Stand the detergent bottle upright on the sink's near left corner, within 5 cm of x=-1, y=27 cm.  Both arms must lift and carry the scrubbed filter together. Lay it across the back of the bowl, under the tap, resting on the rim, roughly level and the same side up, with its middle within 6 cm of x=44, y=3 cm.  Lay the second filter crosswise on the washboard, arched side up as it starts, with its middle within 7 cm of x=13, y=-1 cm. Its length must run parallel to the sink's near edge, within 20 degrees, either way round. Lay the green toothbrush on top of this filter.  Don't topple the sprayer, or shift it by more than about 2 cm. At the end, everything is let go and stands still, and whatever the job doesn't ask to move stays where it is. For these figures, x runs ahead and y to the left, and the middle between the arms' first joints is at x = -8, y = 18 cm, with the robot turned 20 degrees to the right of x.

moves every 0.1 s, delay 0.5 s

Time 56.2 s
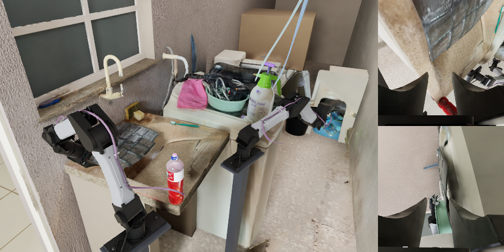C531 R661695626481510598482597487040 L400683475528572564543431559043

hold
hold
R500502503
R499503506
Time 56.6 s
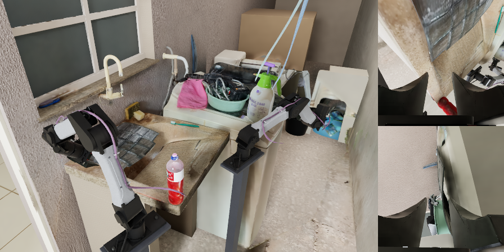C531 R660696627480509598482598487040 L400683475528572564543431559043

R497504514
R495505522
R493505530
R494506533
R496506530498502502500
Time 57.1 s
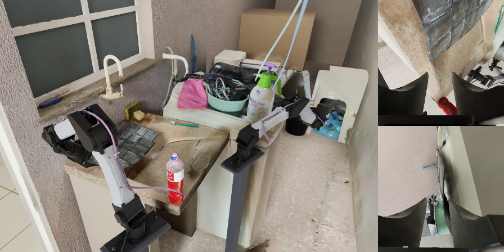C531 R660696627481509598482598487040 L400683475528572564543431559043

R499505525498503502500
R502504518498504501500
R503503513499504501500
R504502508499504501460
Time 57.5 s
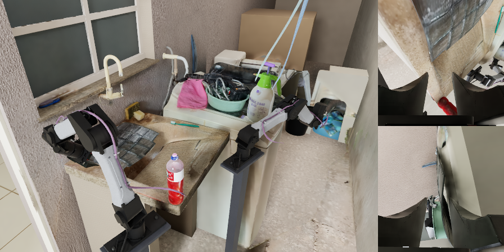C531 R658697633478508597484598488040 L400683475528572564543431559043

R504503505499503501460
R503502504499503501481
R502507502499502498495
R501511502498502497500
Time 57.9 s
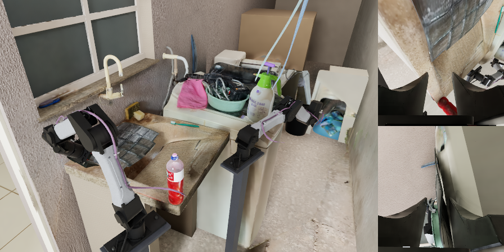C531 R656698641477509597484598487040 L400683475528572564543431559043

R501511502498502496500
R501511501499502496500
R503509502500503496496
R505507504501504497496
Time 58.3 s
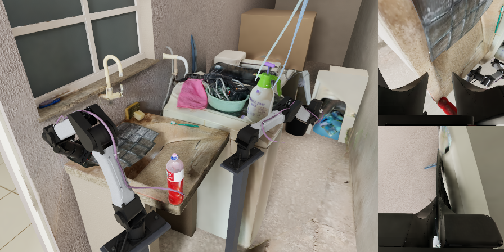C531 R657696642478508597479597487004 L400683475528572564543431559043

R510502506502506498496
R516498509504508499496
R520488508505511500497
R523479506506514502497
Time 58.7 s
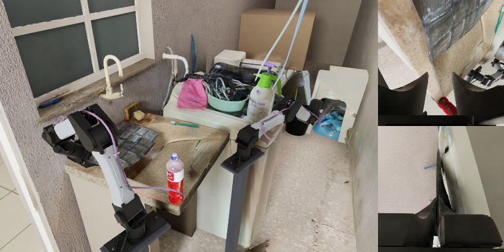C531 R657696642478508597479597487004 L400683475528572564543431559043

R522464500506516502497
R519454494505517504497
R515438488505517505497
R514430492507513501497
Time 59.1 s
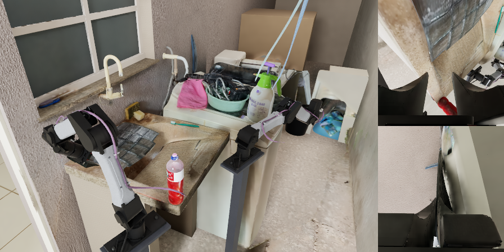C531 R657695643478506597480597490004 L400683475528572564543431559043

R513415490509511499497
R510428491508507501497
R508426486507508502497
R507421482507509503497
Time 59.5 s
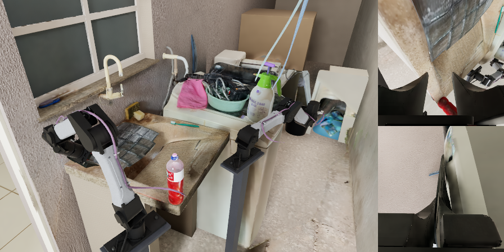C531 R659696643490503599478597495003 L400683475528572564543431559043

R507429484507507503497
R508416484508507501497
R507412483508508501497
R505425485506506502497
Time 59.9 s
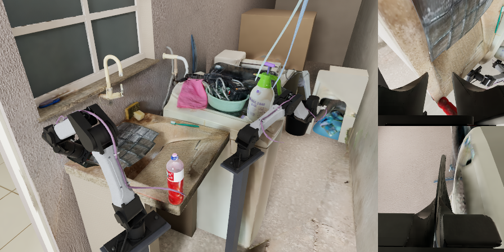C531 R661684642500499600482598501003 L400683475528572564543431559043

R505417486506506502497
R505414485505505502497
R504426486505504502497
R503422485506504500497
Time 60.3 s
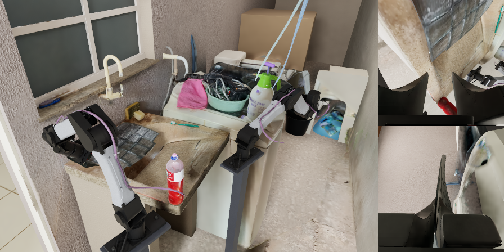C531 R662673639507497600482598504003 L400683475528572564543431559043

R503421485505504500497
R502430486505503499497
R501427487507503497497
R500428487508502496497
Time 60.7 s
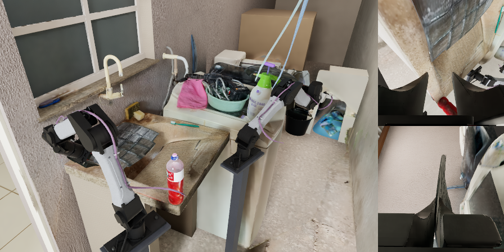C531 R664659637512497599482598505003 L400683475528572564543431559043

R499435488507502497497
R498440489507501497497
R498444489507501497497
R498446489508501497497
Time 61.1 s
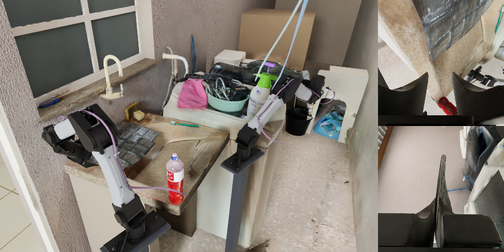C531 R665651636515500599479598503003 L400683475528572564543431559043

R498446489508501498497
R498447489507501498497
R497450490507500498497
R497459493506500498497
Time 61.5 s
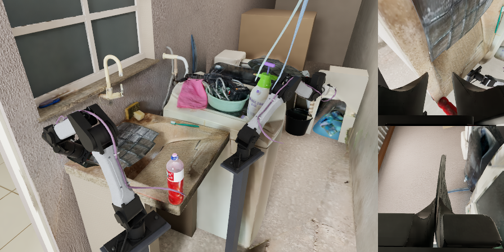C531 R665648636516500599480598503003 L400683475528572564543431559043

R497478496503499500497
R498496499
R500508501
R500510501
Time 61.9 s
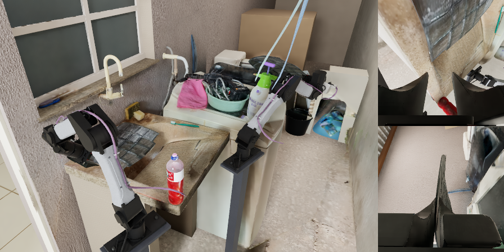C531 R666645635517499599481598505003 L400683475528572564543431559043

R500510501
R501510501
R501509501
R501509501
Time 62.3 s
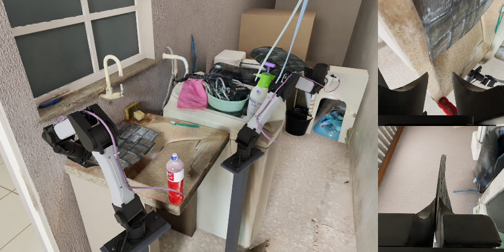C531 R665632633517492598483598511003 L400683475528572564543431559043

R501509501
R501509501
R501508501
R502508501
R502508501
R502508501
R502507501
R501506501
R500503501
hold
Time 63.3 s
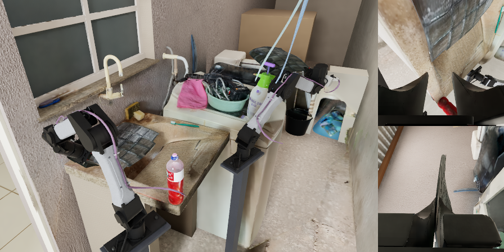C531 R665632633517493598483598510003 L400683475528572564543431559043

hold
hold
R501494499500501500497
R501488499
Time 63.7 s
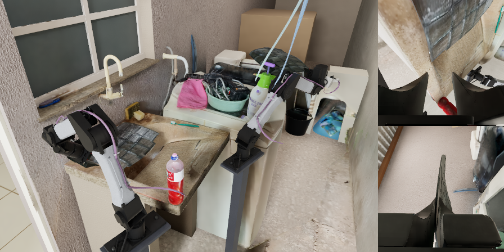C531 R665634633517493598482598510003 L400683475528572564543431559043

R502469497500503499497
R502449494500504497497
R499422489502505494497
R497423488505505491497
R494430488507504489497
R492421486505504490497
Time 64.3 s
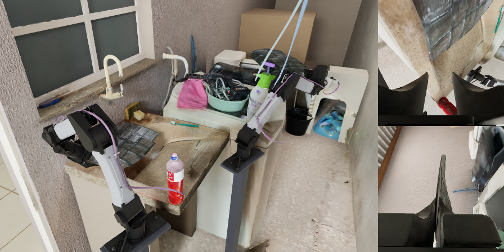C531 R665635633517495598480598508003 L400683475528572564543431559043

R484415485503504492497
R484420485505503490497
R484428486507502488497
R479426486506502489497
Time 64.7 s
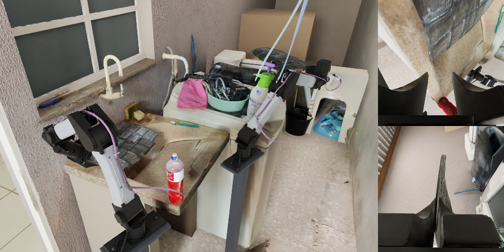C531 R667629633519502598475597503003 L400683475528572564543431559043

R465430489504499492497
R467436490505499491497
R455427491506496489497
R460438494505496491497
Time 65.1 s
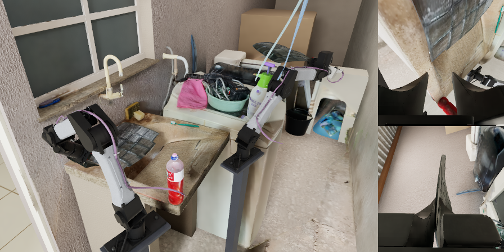C531 R666618631521503598476597502003 L400683475528572564543431559043

R453444498505494491497
R448448499505492491497
R442451499505491492497
R449457497505491493497
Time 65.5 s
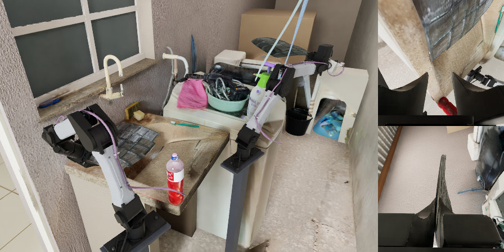C531 R663610629521504598477597501003 L400683475528572564543431559043

R448462495504491494497
R448467494503491495497
R443468495502490496497
R450469495503491496497
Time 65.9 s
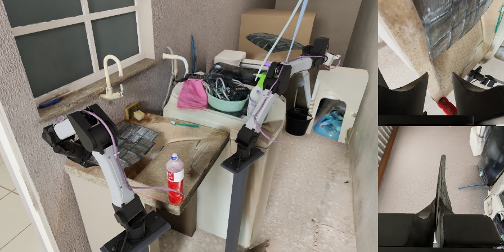C531 R653601630517502599480598501003 L400683475528572564543431559043

R449468492503490495497
R448470490503490495497
R442470490503489495497
R450472490503491495497
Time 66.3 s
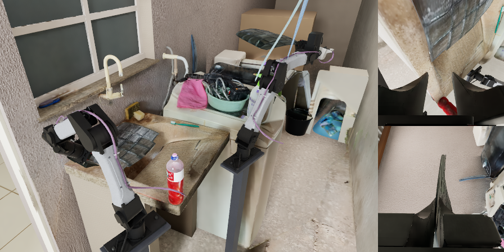C531 R641596631509501600482598501003 L400683475528572564543431559043

R449472488503490495497
R448473486503490496497
R443474485503489496497
R451475486503491496497
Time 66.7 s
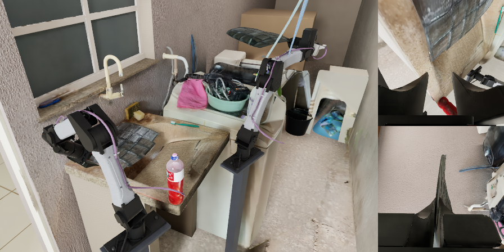C531 R632592631501501600483599500003 L400683475528572564543431559043

R451475483503490496497
R450476481503490496497
R444478481503489496497
R452479483503490496497
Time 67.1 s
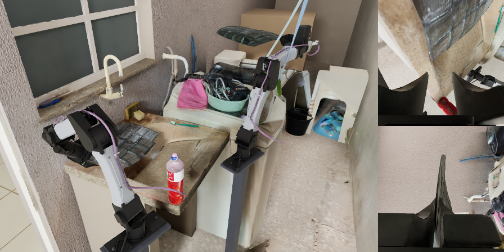C531 R618588630491500600485599498003 L400683475528572564543431559043

R452479480503490496497
R452481477503490497497
R446481476503489497497
R454481478503490497497
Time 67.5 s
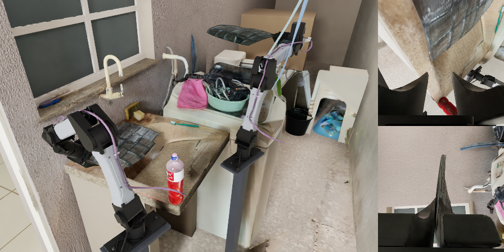C531 R607585628484500599487599498003 L400683475528572564543431559043

R455481476503490497497
R455484474503490497497
R449485472503489497497
R457485475503490497497
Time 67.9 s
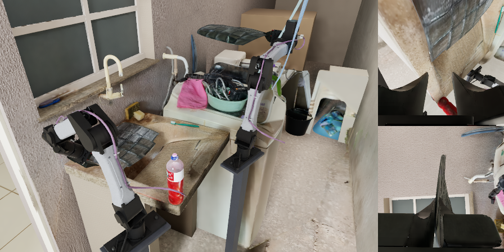C531 R594582624473500596489599497003 L400683475528572564543431559043

R457486473503490497497
R456491472502489497497
R450493471501488497497
R448498471500487496497
